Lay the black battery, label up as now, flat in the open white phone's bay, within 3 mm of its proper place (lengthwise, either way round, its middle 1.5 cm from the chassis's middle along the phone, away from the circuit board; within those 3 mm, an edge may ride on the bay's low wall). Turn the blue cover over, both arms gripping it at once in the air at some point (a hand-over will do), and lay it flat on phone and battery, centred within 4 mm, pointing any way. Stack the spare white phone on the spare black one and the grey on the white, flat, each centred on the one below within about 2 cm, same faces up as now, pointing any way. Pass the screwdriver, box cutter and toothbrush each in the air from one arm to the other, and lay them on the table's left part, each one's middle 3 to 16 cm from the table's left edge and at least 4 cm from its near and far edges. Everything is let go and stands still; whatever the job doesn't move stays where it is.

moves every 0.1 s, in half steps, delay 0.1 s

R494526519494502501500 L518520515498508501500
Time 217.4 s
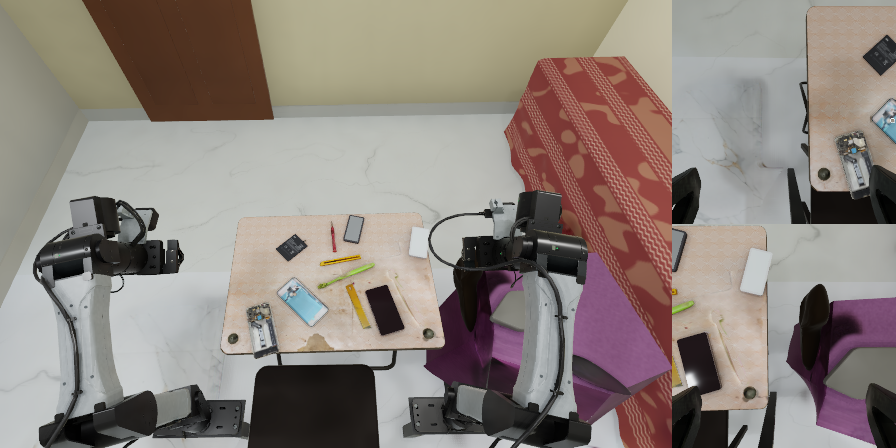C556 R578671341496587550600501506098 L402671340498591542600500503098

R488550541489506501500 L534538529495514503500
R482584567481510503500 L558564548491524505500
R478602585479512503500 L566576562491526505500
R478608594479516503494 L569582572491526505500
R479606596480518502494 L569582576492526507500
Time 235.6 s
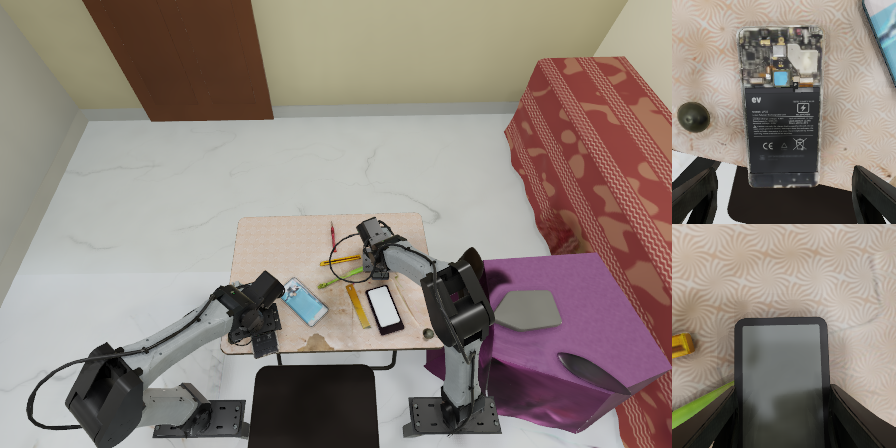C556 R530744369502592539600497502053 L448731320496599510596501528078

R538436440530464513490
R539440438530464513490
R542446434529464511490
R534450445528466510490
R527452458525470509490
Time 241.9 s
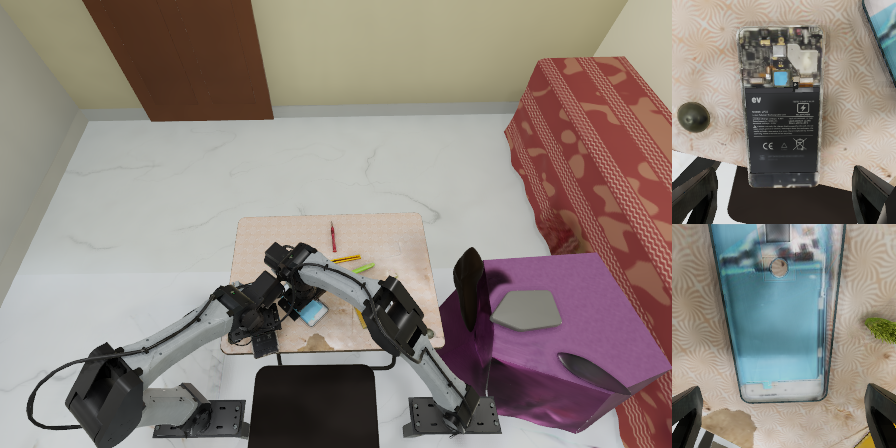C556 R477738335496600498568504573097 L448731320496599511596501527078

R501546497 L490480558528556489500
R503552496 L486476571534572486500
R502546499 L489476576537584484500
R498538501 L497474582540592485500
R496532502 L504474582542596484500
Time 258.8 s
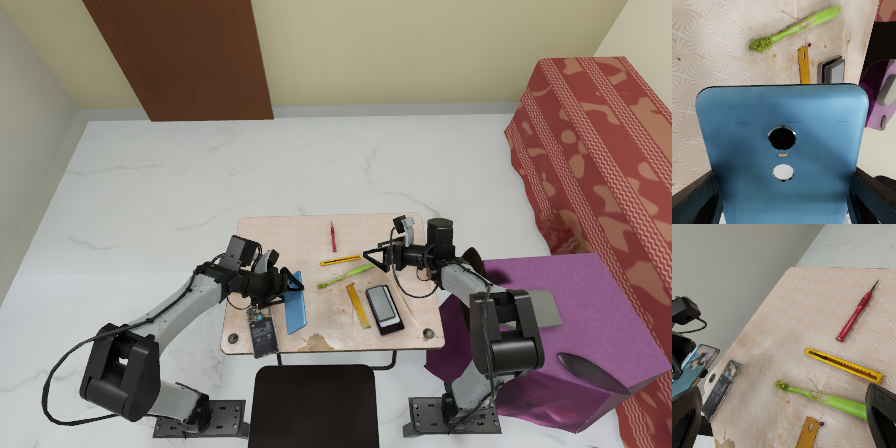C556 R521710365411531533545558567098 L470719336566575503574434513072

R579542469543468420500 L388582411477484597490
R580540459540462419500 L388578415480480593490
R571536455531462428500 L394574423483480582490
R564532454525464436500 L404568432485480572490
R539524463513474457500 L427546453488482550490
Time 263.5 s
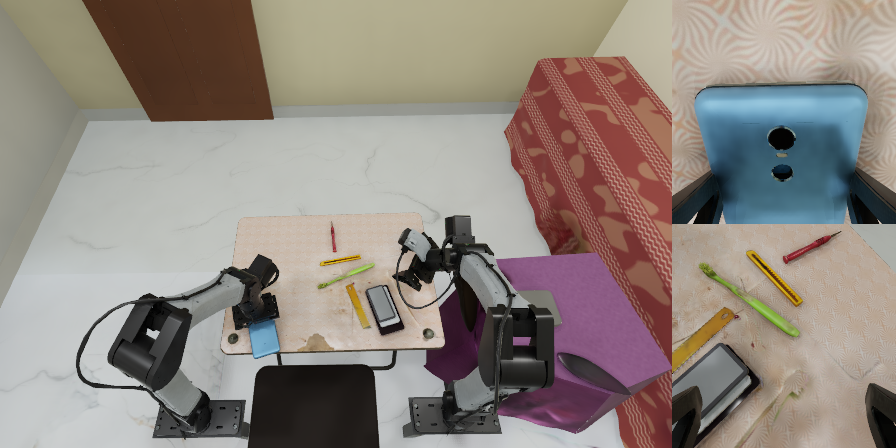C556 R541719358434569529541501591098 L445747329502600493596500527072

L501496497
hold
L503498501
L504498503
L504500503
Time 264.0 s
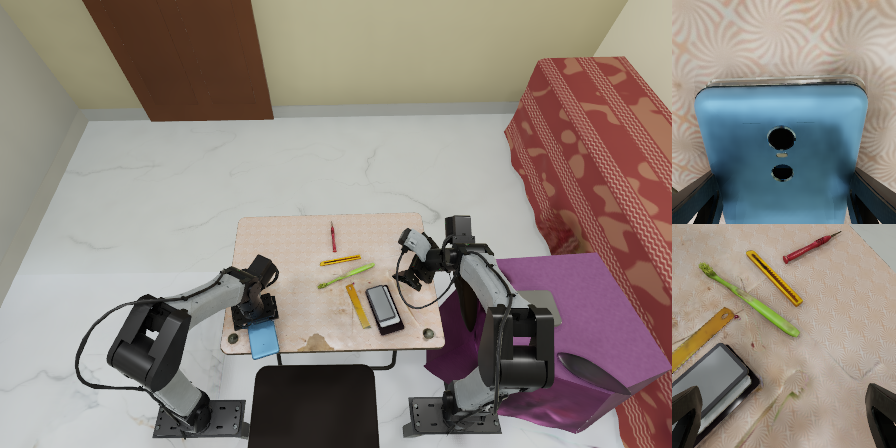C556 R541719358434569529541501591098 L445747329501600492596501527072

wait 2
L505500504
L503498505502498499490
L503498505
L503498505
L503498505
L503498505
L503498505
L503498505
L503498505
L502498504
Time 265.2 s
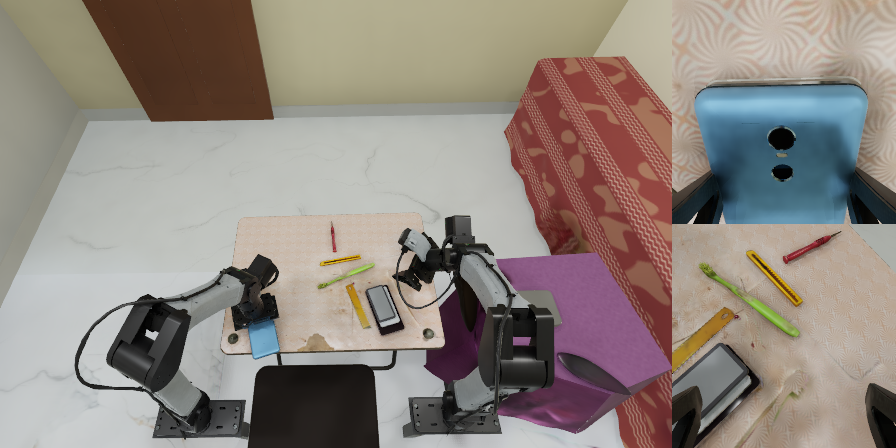C556 R541719358433569529541501591098 L445747329502600493596501528072

hold
hold
hold
R484514509501478497488 L500500500500500500519
R466530516500456496488 L500500500500500500519
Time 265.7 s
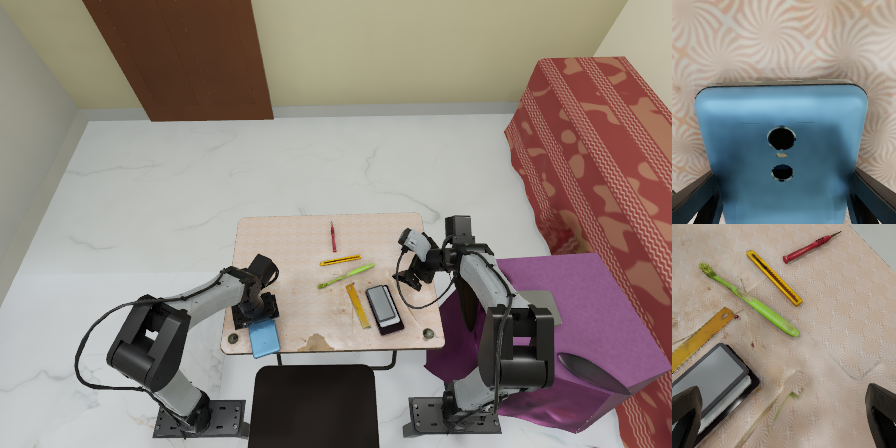C556 R541719359433569529540501591096 L445746330502600493596500528074

R444554526498430492475 L500470500500500500514
R427580517492412489481 L500440500
R422590504491400487472 L497414515511520496500
R424588494491396487481 L492406523521538493500
R438576482489404488478 L484428529529560491500
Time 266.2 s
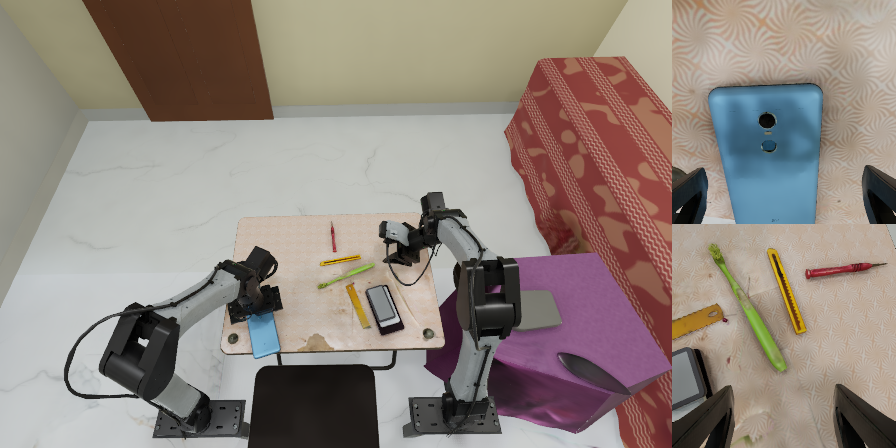C556 R531727371431573502498495600055 L447737333505600500597496525090

R449570469483414486488 L479452537534572491500
R477554453482442487494 L482470546538582491500
R500540445478464489500 L489482551542588489500
R515530440476482490500 L497486554545590487500
R515524456482490492500 L502482558550592484500
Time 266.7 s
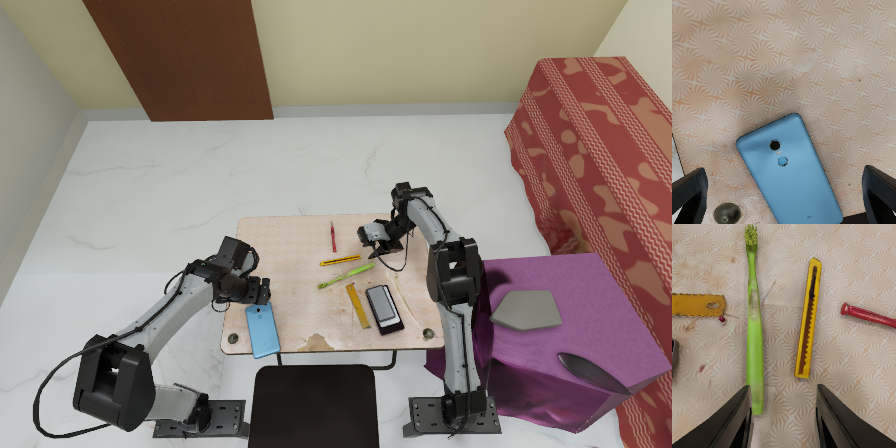C556 R522734374439576477458494591039 L443725341516597519598487485090

R513528466483494493500 L506476561554594482500
R511528469485496492500 L508472561557596483500
R510526472485496492500 L510470560558596482500
R506524478485498494500 L515472560557596480500
R506518485489500497500 L515474558554588482500
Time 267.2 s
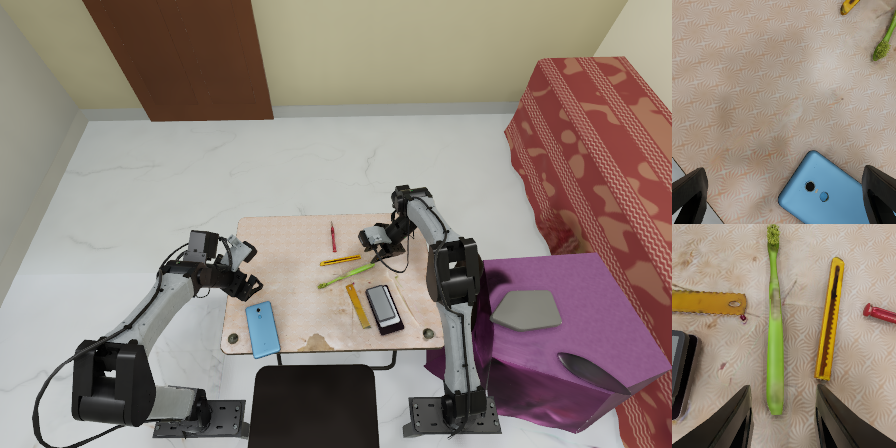C556 R524735371441576472455499589039 L440721351538587532577489437090

R502508495 L517472552551580481500
L520478532538558486500
R498496501 L518486515526540488500
R499496503 L515494503514524492500
R499496503 L510500501508514493500
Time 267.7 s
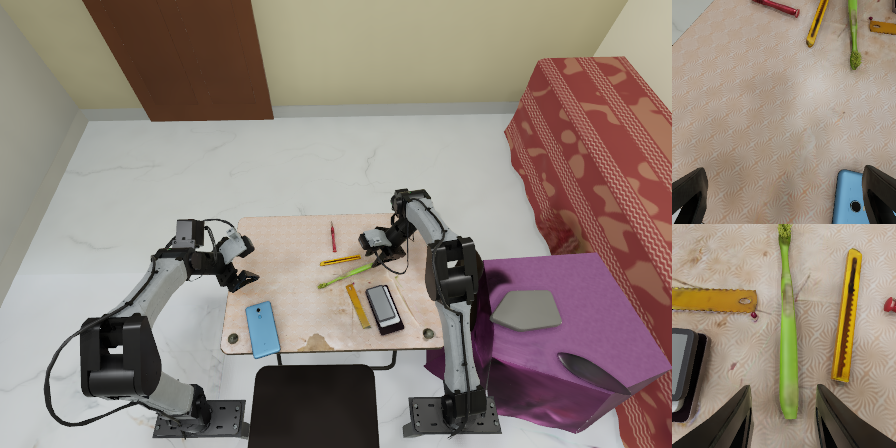C556 R524737369442575468455503589039 L440717358556576533550501413090

R499496503 L506502503504510495500
R499496503 L506504503502508495500
R499496503 L504504503502504495500
R498496501 L501504502
R498496501
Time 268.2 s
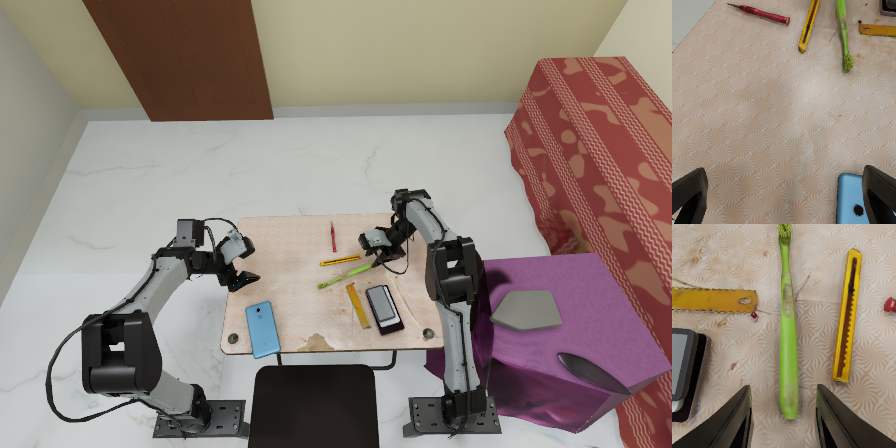C556 R524737369442575468455503589039 L441717358559574532546502411090

R499496503
R499496503
R498496501 L499504498
L499506498
R499496503 L500506496
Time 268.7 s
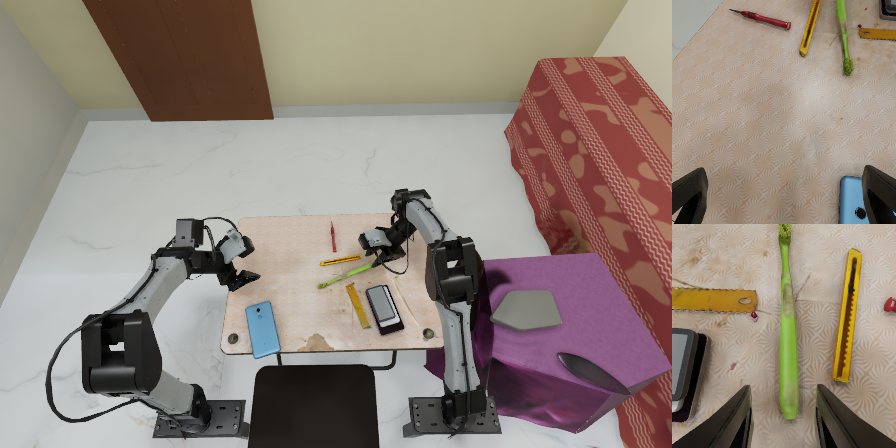C556 R524737369442575468455503589039 L441717359560573533546503411090

L500506496
L500506496
L500504496
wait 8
R484510495
R469524489
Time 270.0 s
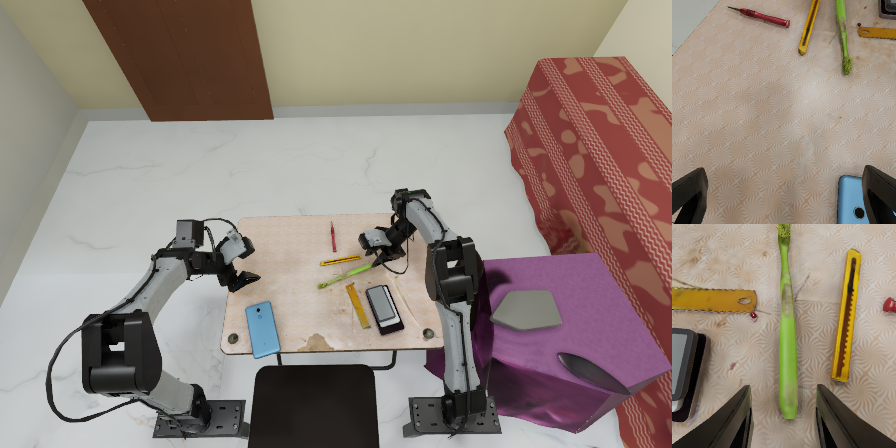C556 R524737369442576469455503589039 L442717358560574532546502411090

R460538485500498500500
R454542482
R463538491
R479538495
R491534500
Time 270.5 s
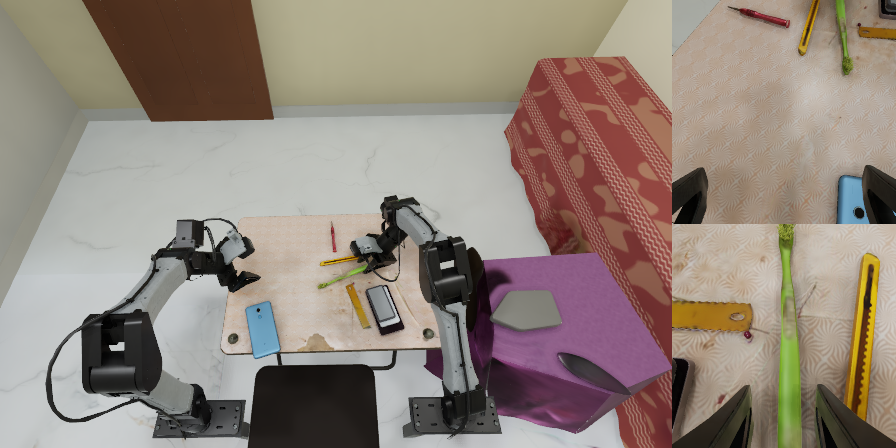C556 R518744366443576467454504589039 L442717358560574532546502411090

R496536502
R496530497
R497526495
R498524492
R498522492
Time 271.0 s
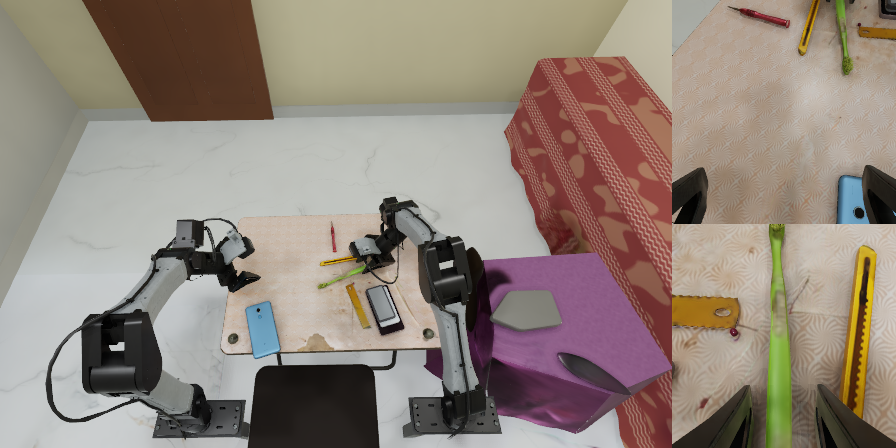C556 R518746368442576470455501589039 L441717358560574532546502411090

R499522489
R499520489
R500518491
R497514495
R498506496
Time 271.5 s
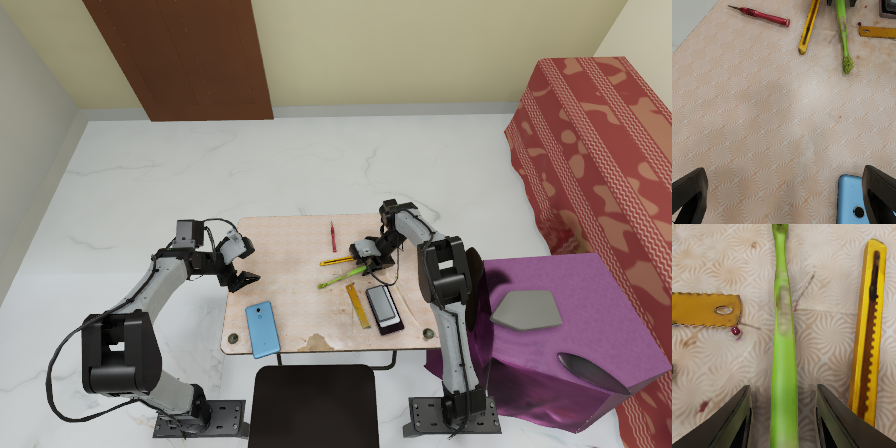C556 R518748367442576469455502589039 L441717358559574532546502411090

hold
hold
hold
hold
R502502499502500499467 L528508510500518500485
R502502499502500499467 L555516518500534500485
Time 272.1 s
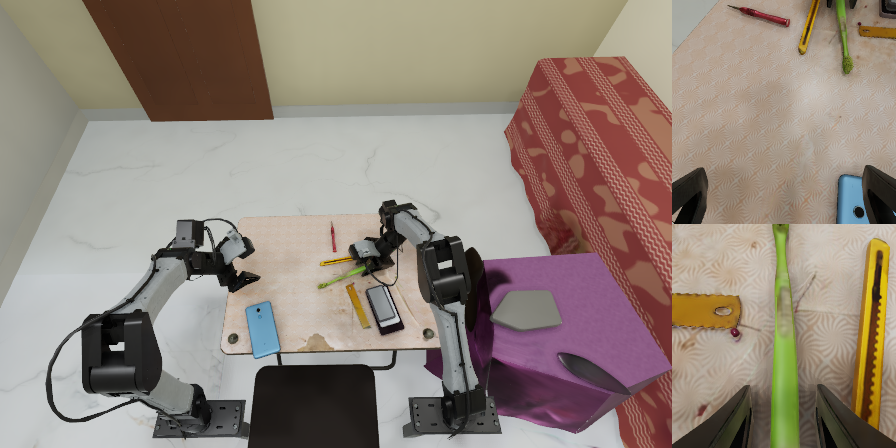C556 R517748367442575469455502589030 L441717358559574532546501411087

R503502501502500499485 L590524531502554499470
R505502504503498496492 L613530536503568496478
R505476504503498496492 L610524531503568494475
R505448504503498496492 L598520522503562494486
R488418502504506498490 L560510506501542493492
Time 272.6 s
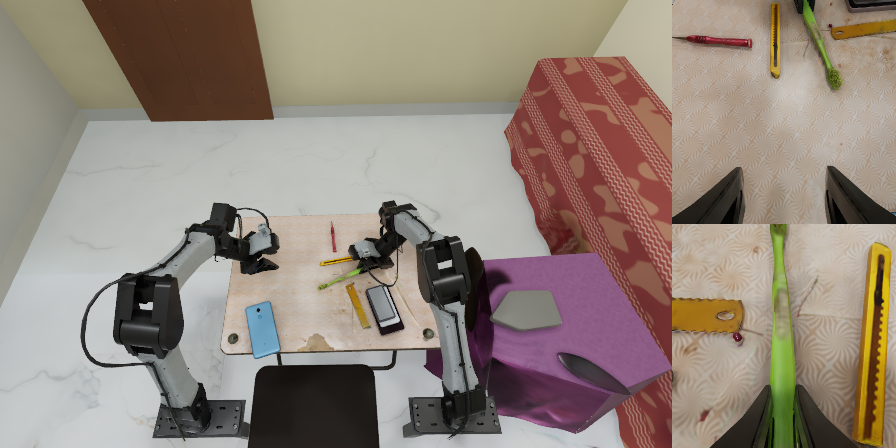C556 R517748366442575468455503589015 L458723365565575512516502401044

R470390500504512500490 L531502494501526493500
R433394498504526503490 L512500489499514494500
R401402497505540504490 L510498492499510494500
R379428500505552504490 L510498497499506494500
R369446510506558506490 L509498500499506494500
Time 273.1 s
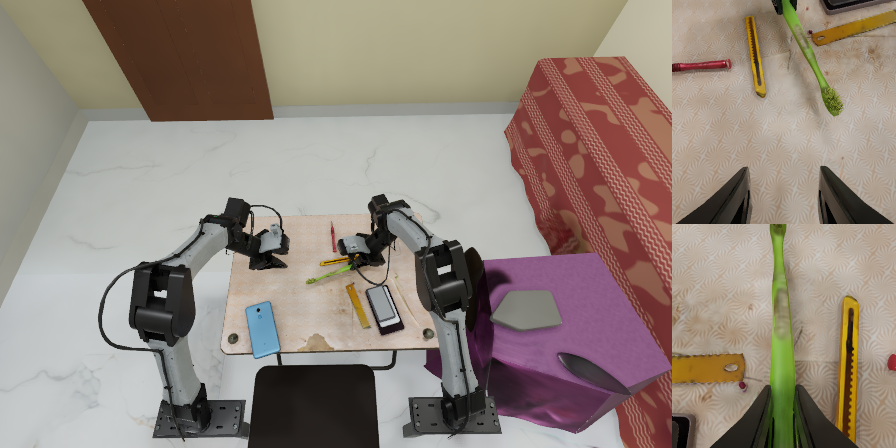C556 R507738363441576473464505593015 L463724365566575504502503400040

R385452526508558507490 L508498502499504494500
R402450537512554509490 L506500503
R440448544512542509490
R468446545515528510490
R486446542515518510490
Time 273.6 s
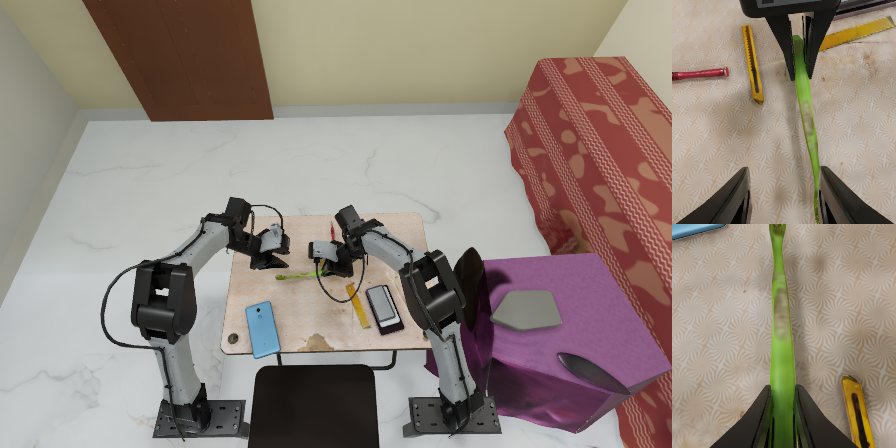C556 R488738360438578487489508599014 L464724365568573502500502400040

R493446533515510510490
R496448527512506509490
R495448523512504509490
R495452521512502509490
R495464516510500506490
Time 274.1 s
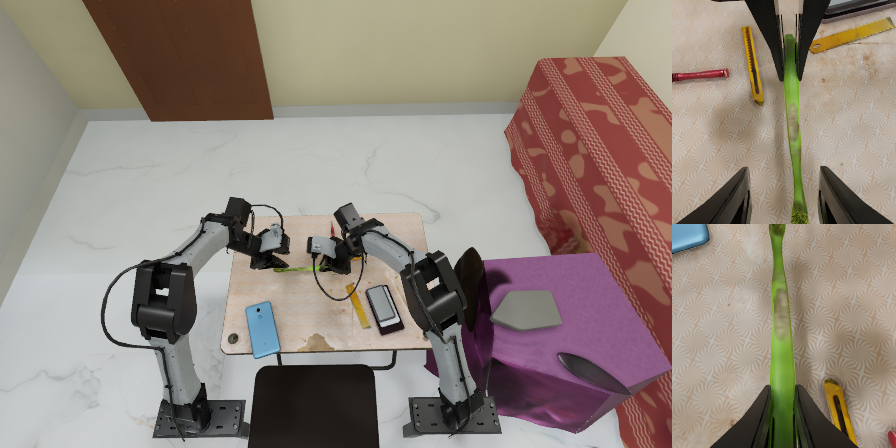C556 R487735362437577492495505600014 L464724365568573502500502400040

R498480513506500503490
R498494508
hold
hold
hold
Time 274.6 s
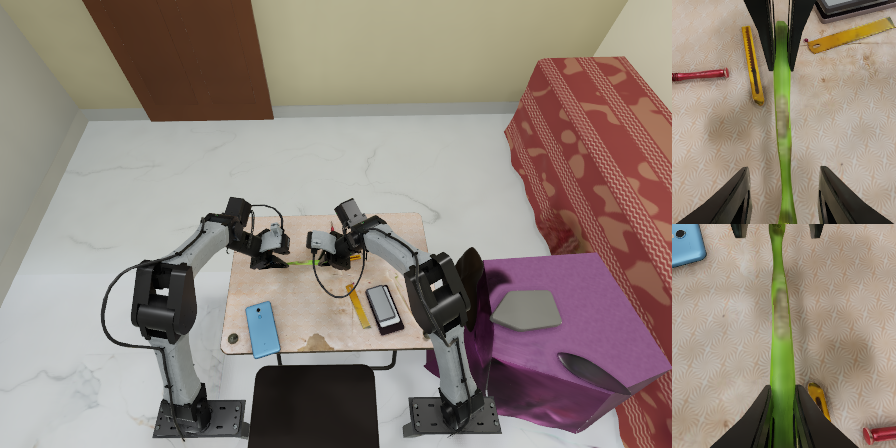C556 R486731364435576496495501600014 L464724365568573502500502400040

R499506498
R501506497
R501506497
R501506497
R501506497
R501506497
R501506497
R501506497
R501506497
R501506497
R501506497
R501506497
R501506497 L516514500504498498500
R502506499 L535528501505496497500
R502506499 L543538499504496495500
R501506497 L546540497
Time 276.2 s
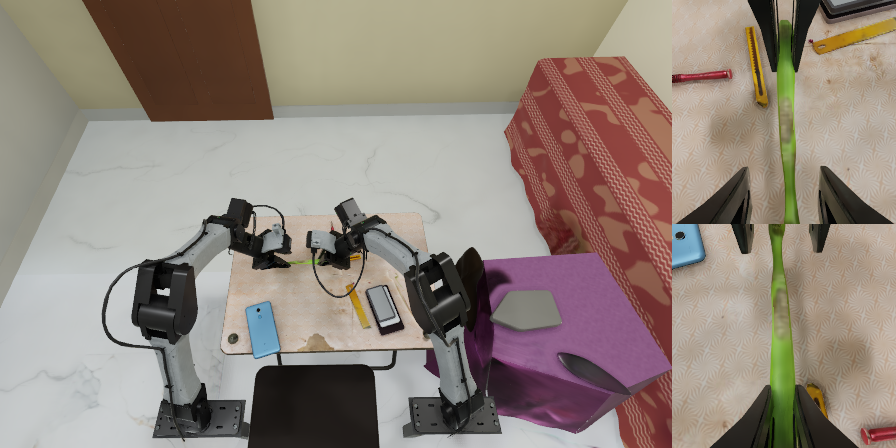C556 R486730364435576496495501600014 L466726366569572503501504400040

R501506497 L529526503
R501504497 L512518505
L502512499
L499512494
L498512492
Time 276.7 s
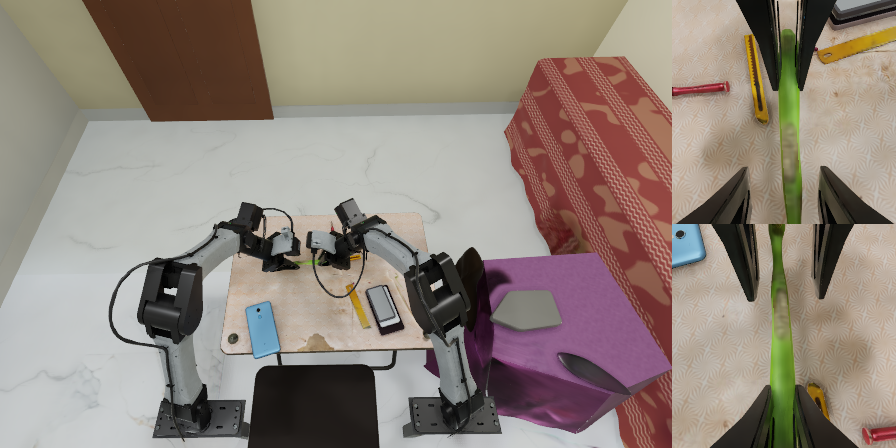C556 R486731364435576496495501600014 L471729366570571505502506400040

L497512490
L498508492
L498504496
hold
hold
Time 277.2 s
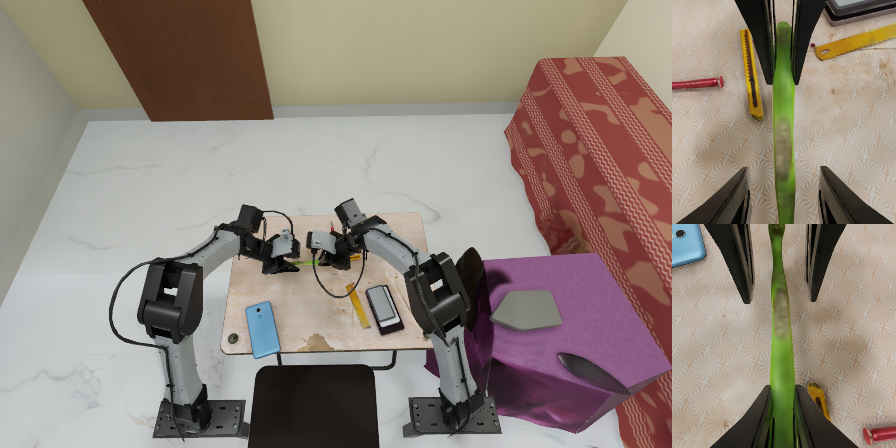C556 R486731364435576496495501600014 L471730365570571504502504400040

hold
L499500498501500502460
L500500500501500502460
L500500500501500502483
L500498500501500502490
L500498500501500502490
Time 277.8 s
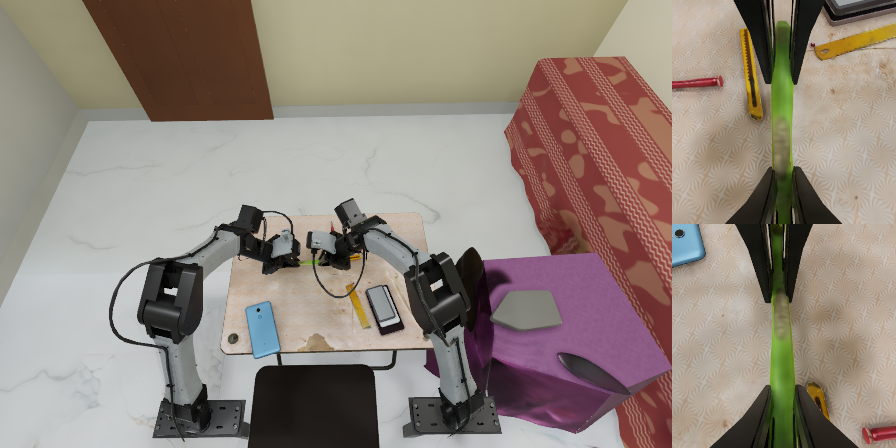C556 R486731364435576496495501600014 L471730365570571504502504400010

L500498500501500502490
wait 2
R500500500498500501528
R500500500498500501528
R500500500498500501521
L502494499
L502494499
L502494499
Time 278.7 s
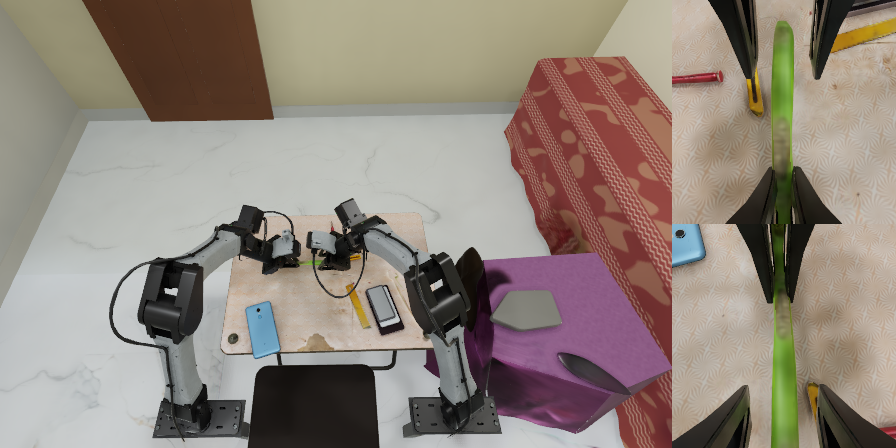C556 R486731364435576496495501600041 L470731365568573505503504400010

R520480503 L502494499
R541458505 L502494499
R572468523502492499500 L476498497
R592476539505484502500 L447502495
R598498554506474503500 L412508489497502499490
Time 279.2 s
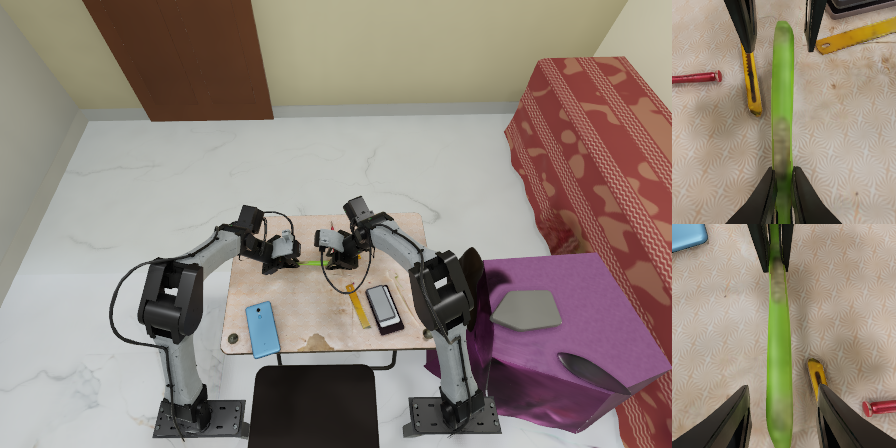C556 R494730366436576493495504600041 L470731365568573504502504400010

R598536551503468501500 L382512484
R583558532496466497500 L376516481497504499490
R569556515496468497500 L383522473497508499490
R538522495497474499500 L417542473496510497490
R511496487501482502500 L448564476495510496490
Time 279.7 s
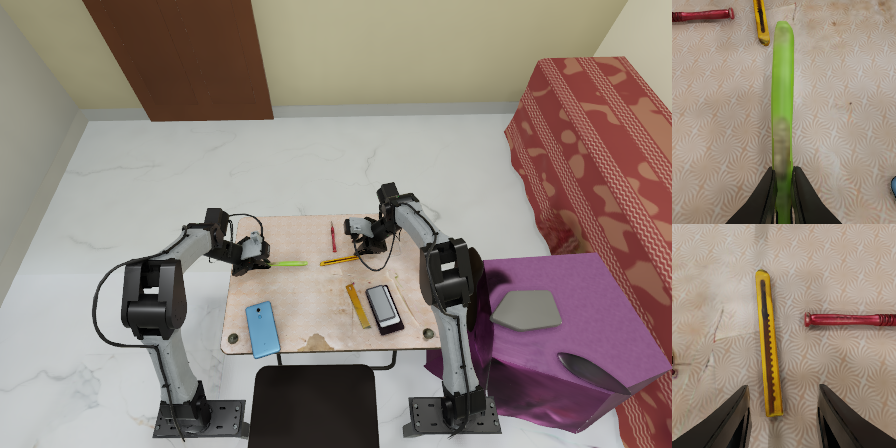C556 R513738380437576487483502598041 L447733365567574507505504400010

R498484483499488503500 L479576482494510497490
R494486485498492501500 L493576483494508497490
R494486489 L497562490495504496490
R493488492 L497550495
R493492492 L496538497
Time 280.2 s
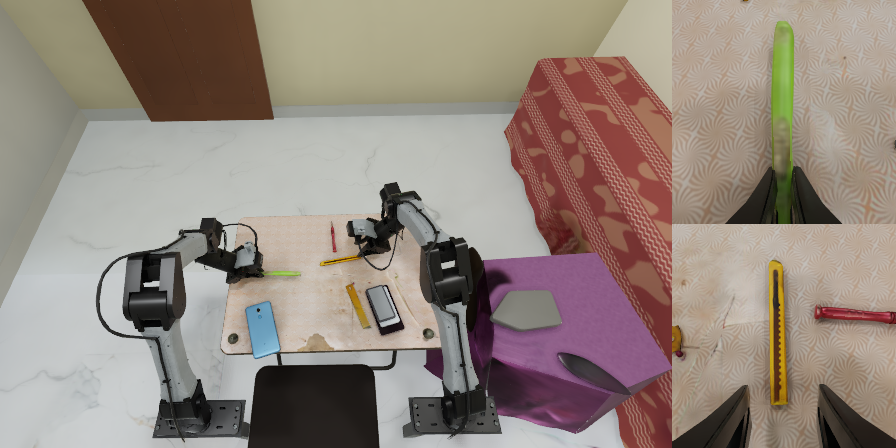C556 R515738379437576484477501597041 L443743363567574503501503400010

R494496494 L497528495
R495498496 L498522492495500496524
L497520490495500496524
L497520490495500496519
L497520490495500496500
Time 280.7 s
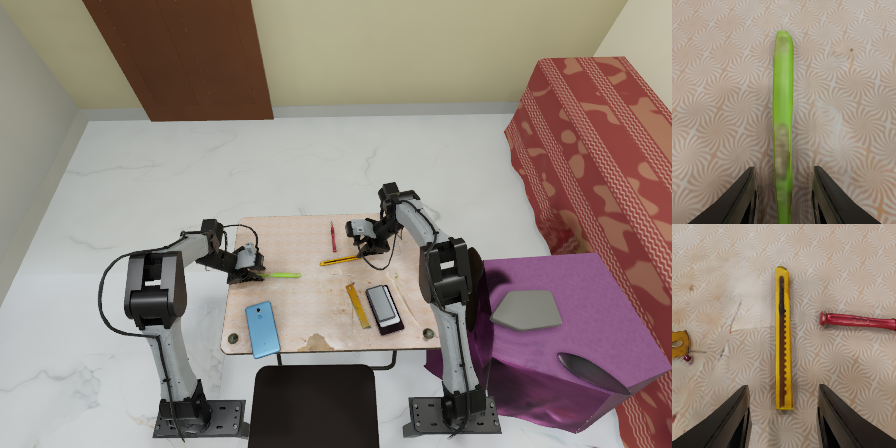C556 R514737378437576482476502597041 L443745363567574503500504400033

L496518493494500497500
L497512495
L498474496
L496442497
L490400499
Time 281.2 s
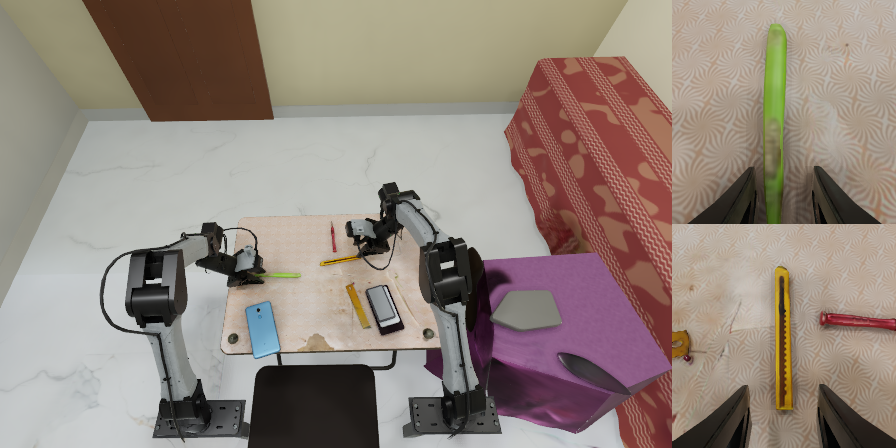C556 R514737378437576482476502597041 L442747362569573501500501400033

L482360505
L477348508508500502500
L477356499505500502500
L486404487
L495446482
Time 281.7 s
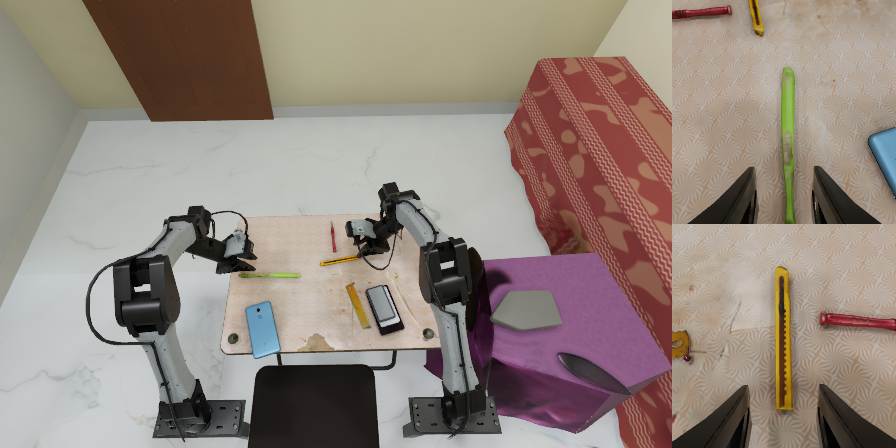C556 R514737378437576482476502597041 L439727364569572503501503400033

L500468484
L501472493
L499472498
L500472500506500503500
L499474503506500503500
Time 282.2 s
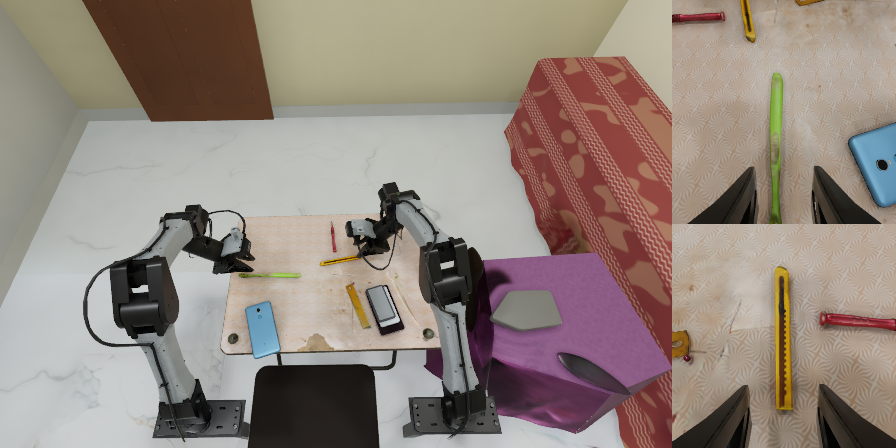C556 R514737378437576482476502597041 L439725362569572499501499400033

L500478504506500503500
L499488503
hold
L499504498
L499506498
